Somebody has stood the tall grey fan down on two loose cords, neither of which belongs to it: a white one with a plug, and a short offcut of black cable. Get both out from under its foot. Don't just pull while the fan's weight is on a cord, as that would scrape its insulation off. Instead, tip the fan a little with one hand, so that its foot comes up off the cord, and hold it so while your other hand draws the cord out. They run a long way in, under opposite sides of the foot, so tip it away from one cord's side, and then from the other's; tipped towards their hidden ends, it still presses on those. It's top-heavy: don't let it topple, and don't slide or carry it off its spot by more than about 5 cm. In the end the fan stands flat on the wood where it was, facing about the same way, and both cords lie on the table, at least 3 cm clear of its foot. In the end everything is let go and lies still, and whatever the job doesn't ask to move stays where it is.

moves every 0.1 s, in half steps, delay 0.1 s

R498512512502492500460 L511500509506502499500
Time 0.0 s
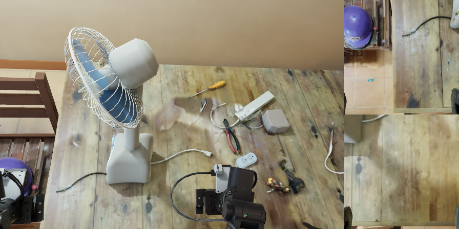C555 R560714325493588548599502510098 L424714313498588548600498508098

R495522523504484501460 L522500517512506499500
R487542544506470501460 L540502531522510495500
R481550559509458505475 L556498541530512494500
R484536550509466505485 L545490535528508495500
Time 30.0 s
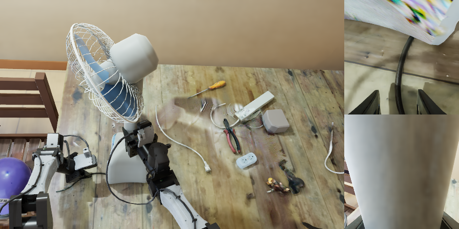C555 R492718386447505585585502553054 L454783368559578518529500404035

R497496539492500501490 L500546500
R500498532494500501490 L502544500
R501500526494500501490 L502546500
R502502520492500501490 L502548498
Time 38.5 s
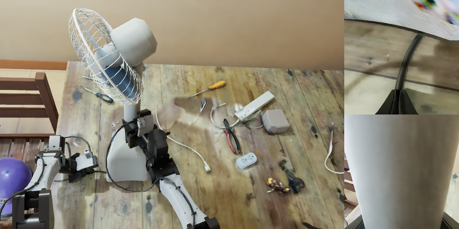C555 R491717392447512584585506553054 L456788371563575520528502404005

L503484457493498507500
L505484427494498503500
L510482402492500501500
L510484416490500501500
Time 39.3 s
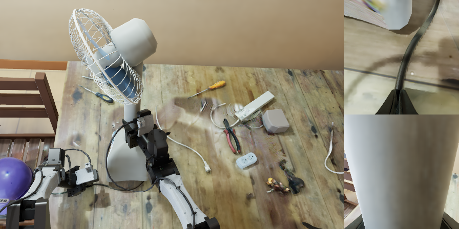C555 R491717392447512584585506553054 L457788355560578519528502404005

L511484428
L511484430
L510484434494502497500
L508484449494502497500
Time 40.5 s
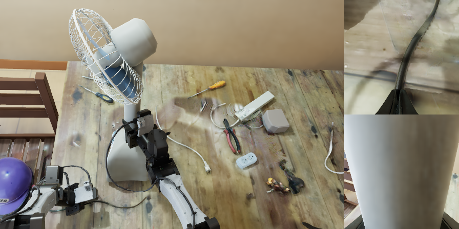C555 R491717392447513584585506553054 L460788340561577519526503403005

L502488469492500499500
L502488471494500499500
L502488471494500499500
L502488471492500499500
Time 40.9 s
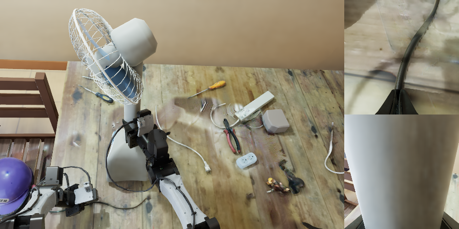C555 R491717392447513584585506553054 L460788339561577519526503403005

L503488473492500499500
L503488473492500499500
L501488476494500499500
L502488484
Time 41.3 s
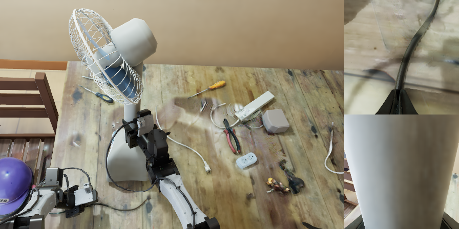C555 R491717392447513584585506553054 L460788337561577517526501403005

L501490496
L501490506
L500490514506500499500
L500490514508500499500
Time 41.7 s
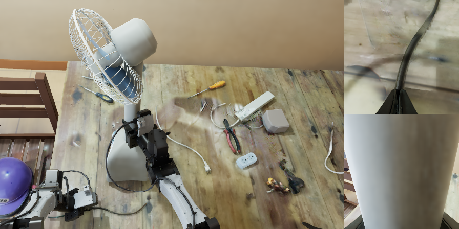C555 R491717392447513584585506553054 L460788334561578514526497403005

L500490514508500499500
L500490514508500499500
L502490514508500499500
L502490514506500499500
L501492512
L501494510
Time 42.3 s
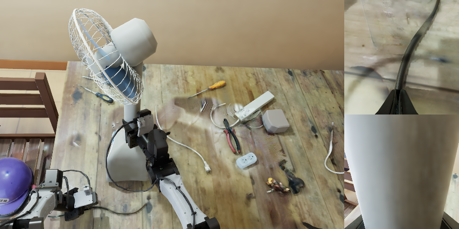C555 R491717392447513584585506553054 L460788335561578515526498403005

L501496508
L501496508
L501496506
L500496504
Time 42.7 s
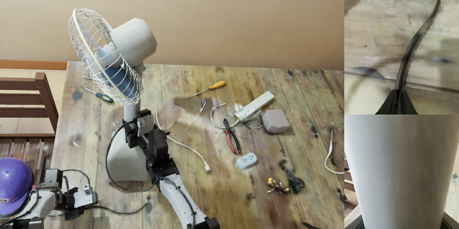C555 R491717392447513584585506553054 L460787335561578515526499403005

hold
hold
hold
hold
R501502494 L502500500500500498530
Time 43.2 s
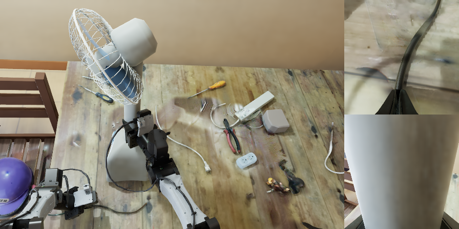C555 R491717392447513584585506553054 L460787336561578516526500403005

R502502486502500500490 L502500500500500498530
R503502473506500501490 L494482497500500498518
R503504461508500501490 L485462496
R504506455512500500490 L479442493
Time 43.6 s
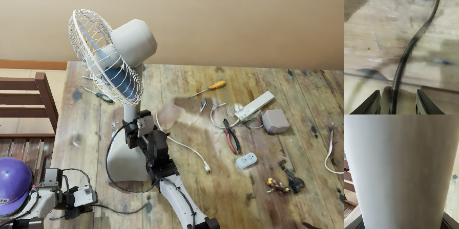C555 R492717391447511584585505553054 L460786336562577516525499403034

R504504455512500500490 L470428490
R505506457512500500490 L467424482
R503506459510500501490 L471426475
R503504463508500501490 L476432473492502501500
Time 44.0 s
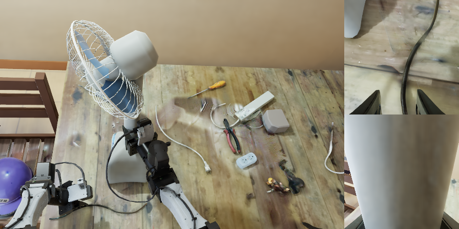C555 R492718386447505585585502553054 L456774337561577519526503404034

R502504469508500501490 L480436472492502499500
R501504476506500499490 L487460473492502499500
R502502482 L491482477492502499500
R500502486 L497500478492502499500
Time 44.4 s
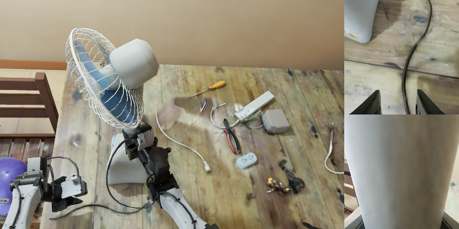C555 R492718383447502585585500553054 L453764336561577519526503403034

R501500490 L498504484494502501500
R501502490502500500540 L497504490
R501500490502500500540 L495504493
R501496492507500493531 L495504495
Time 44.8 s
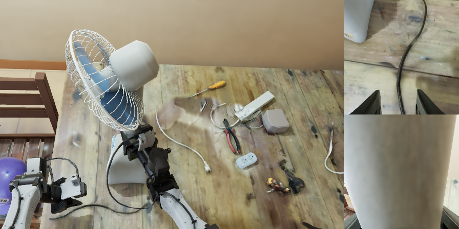C555 R492720383447503585585507553079 L453764334562577517525501403034

R501484494516500486506 L496504497
R513476478520500483500 L496504499
R525476461520500483500 L498504498
R537472441520500483500 L498504498
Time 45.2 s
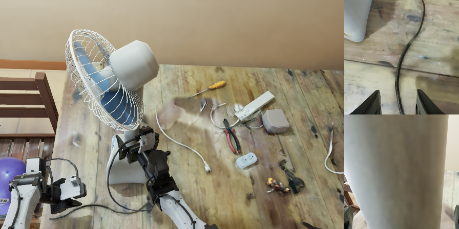C555 R493723381447505585584511552097 L453764334562577516525500403034

R546462432522500485500
R545460438523500487500
R541466442523500487500
R536474451520500485500
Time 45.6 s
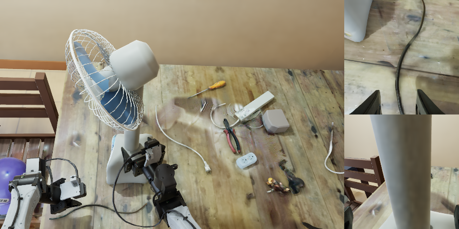C555 R498721369447504585584510553097 L453764334562577516525500403034

R535482457518500486500
R532482464518500486500
R525482473518498486500
R520482479516498484500
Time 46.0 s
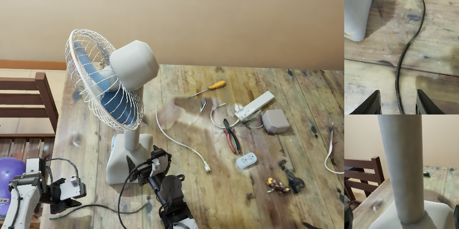C555 R503721361448503585585510552097 L453764334561577516525500403034

R516482484516498484500
R514484484516498484500
R514492484514498484500
R512496484512498482500
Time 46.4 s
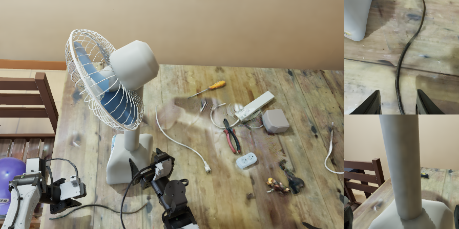C555 R505719358448501585585510552097 L453764334561577516525500403034

R512494486512498482500
R513492488514498482500
R509494493512498482500
R506500497512498482500
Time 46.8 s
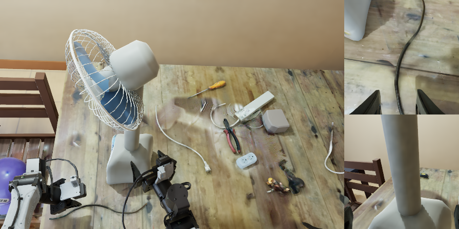C555 R507718356448501585585510552097 L453764334561577516525500403034

R504500500512498482500
R504500500512498482500
R504496501512498482500
R504494501512498482500
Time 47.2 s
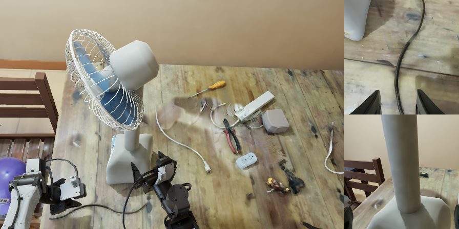C555 R507719356448501585585509552097 L453764334561577516525500403034

R502494502512498484500
R500494500510498487500
R500494500507498491500
R500494500505500495500
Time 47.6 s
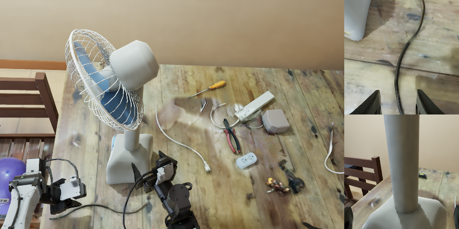C555 R507719356447501585585503553097 L453764334561577516525500403034

R500494500
R500494500
R500494500
R500494500
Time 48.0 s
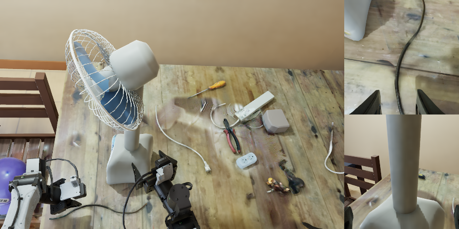C555 R507719356447501585585500553097 L453764334561577516525500403034

R500494500
R500494500
R500496500
R500496500
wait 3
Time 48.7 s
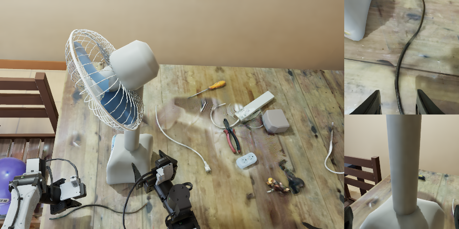C555 R507718356447500585585500553097 L453764334561577516525500403034

hold
hold
hold
hold
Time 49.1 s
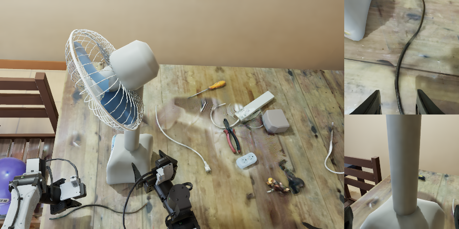C555 R507718356447500585585501553097 L453764334561577516525500403034

hold
hold
hold
hold
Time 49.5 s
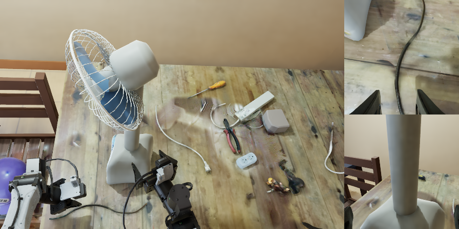C555 R507718356447500585585501553097 L453764334561577516525500403034

hold
hold
hold
hold
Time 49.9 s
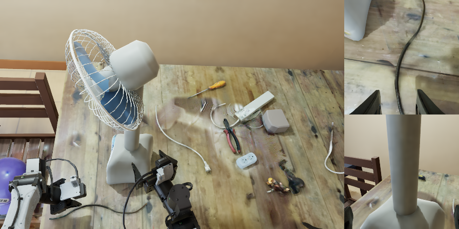C555 R507718356447500585585501553097 L453764334561577516525500403034

done
